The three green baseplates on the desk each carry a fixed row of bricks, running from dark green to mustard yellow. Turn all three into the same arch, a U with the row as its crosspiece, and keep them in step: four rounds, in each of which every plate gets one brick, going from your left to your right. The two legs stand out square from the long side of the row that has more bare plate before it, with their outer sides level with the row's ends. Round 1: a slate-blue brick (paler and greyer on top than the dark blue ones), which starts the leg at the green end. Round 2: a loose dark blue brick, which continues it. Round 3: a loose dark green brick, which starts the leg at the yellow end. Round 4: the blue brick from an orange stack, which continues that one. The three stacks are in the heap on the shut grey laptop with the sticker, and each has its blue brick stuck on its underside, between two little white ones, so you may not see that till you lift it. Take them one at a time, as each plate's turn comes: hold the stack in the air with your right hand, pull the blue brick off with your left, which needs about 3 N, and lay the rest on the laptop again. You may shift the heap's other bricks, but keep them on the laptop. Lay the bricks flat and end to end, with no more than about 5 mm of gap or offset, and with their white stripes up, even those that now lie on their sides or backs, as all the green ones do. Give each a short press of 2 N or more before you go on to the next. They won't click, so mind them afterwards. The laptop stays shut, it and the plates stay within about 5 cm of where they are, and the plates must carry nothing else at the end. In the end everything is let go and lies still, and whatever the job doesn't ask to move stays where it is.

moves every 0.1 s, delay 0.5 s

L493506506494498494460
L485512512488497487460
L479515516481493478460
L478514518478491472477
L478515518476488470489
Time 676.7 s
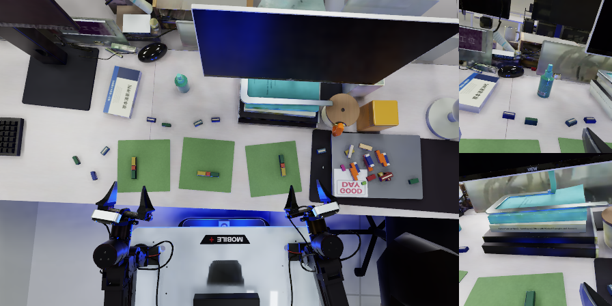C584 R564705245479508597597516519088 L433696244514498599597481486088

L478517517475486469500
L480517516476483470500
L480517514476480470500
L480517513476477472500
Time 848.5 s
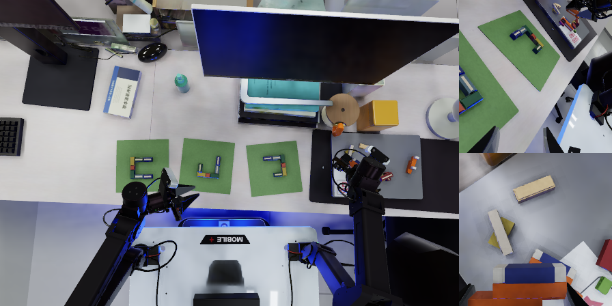C584 R609725258533581547585495448063 L486711237593531519535435433032

R438492493510458489490 L502497498
R437493492511458489490 L501498499
R436492492513459489490 L501498499
R435491491515459490490
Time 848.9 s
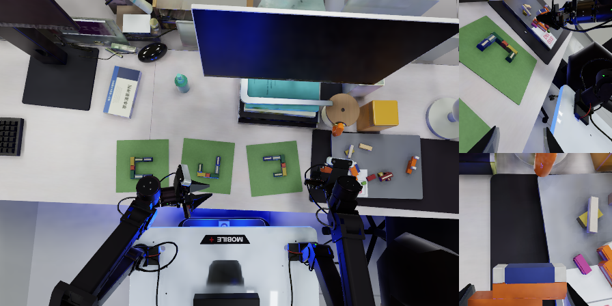C584 R585722255512575565599485499063 L491710238596524513526435428032

R432490491517459490490
R430490490518460491490
R427489489520462492490
R426488489520463494490
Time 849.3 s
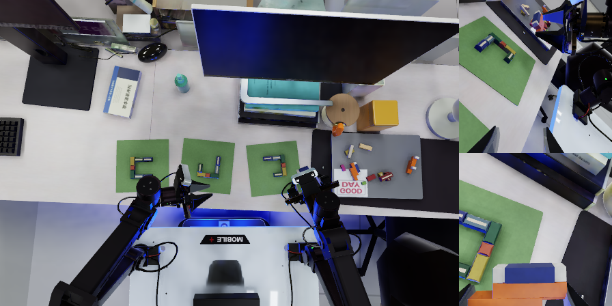C584 R562719251484566573583469546063 L492709238596524512525435428032

R426487489520467496490
R426485489520469497490
R439484491517477500490
R453486493513484501490
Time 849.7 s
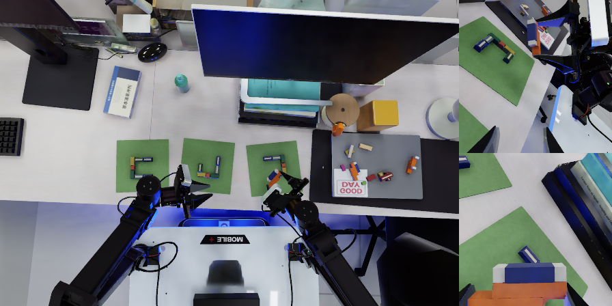C584 R536717246454555569546448572063 L492709238596524512525435428032

R475490496508492502490
R490493500504497502490
R497494501
R498497500
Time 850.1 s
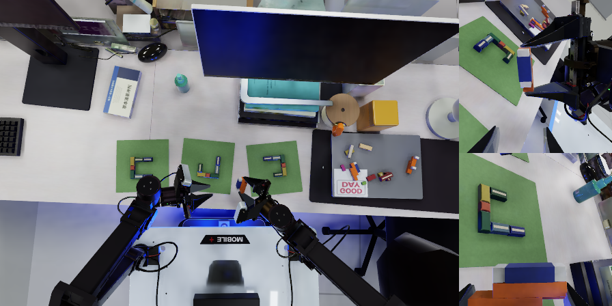C584 R513716242434547558516433572063 L492709238596524512525435428032

R498497500
R498497500
R499497500
R499498500
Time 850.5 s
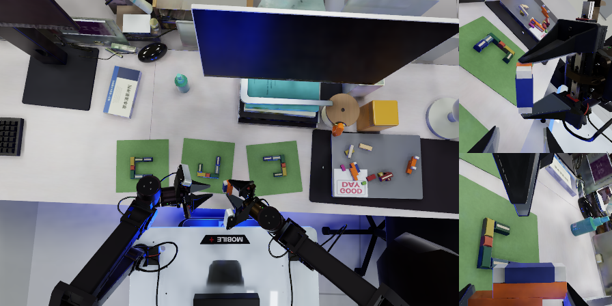C584 R504714241428542555508427568063 L492709238596524512525435428032

hold
hold
hold
hold
hold
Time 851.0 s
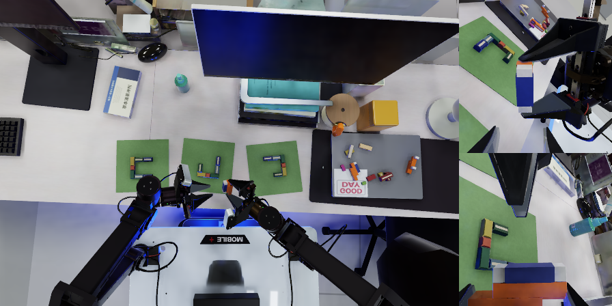C584 R504713241427541555509427567063 L492709238596524512525435428032

L507501501501497500500
L515502502502495501500
L518504505503494501500
L518506508502494501500
L514505507501496500500
L512503506501497500500
L508501506
L505501505
L502501504
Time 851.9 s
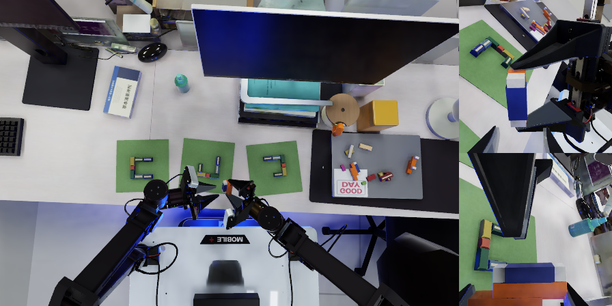C584 R504713241427541555509427567063 L498710238596525516528436428032

L501500504
L500500504
L499500503
L499500503
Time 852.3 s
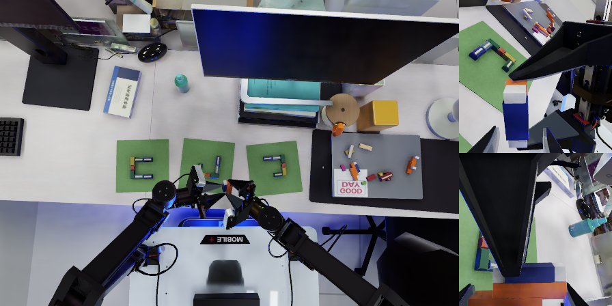C584 R504713241427541555509427567063 L502711239595525517529437428032

L499501503
L499500503
L500501502
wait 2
L500500500500500500494
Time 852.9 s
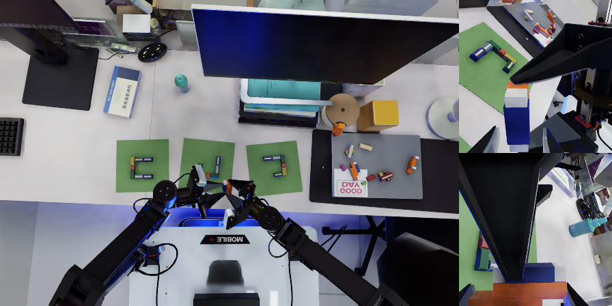C584 R504713241427541555509427567063 L502711239595525517529437428032

L500500500500500500494
L500500500500500500489
L500500500500500500489
L500500500500500500489
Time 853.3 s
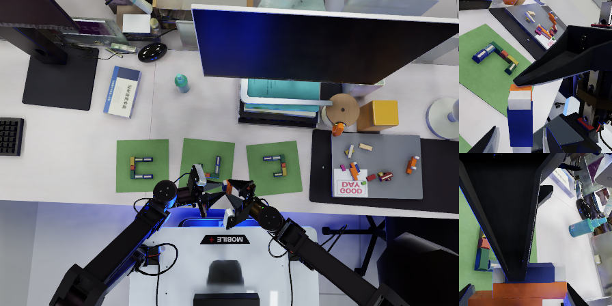C584 R504713241427541555509427567063 L502712239595525518530437428032

L500500500500500500490
L500500500500500500492
L500500500500500500493
L499500500500500500495
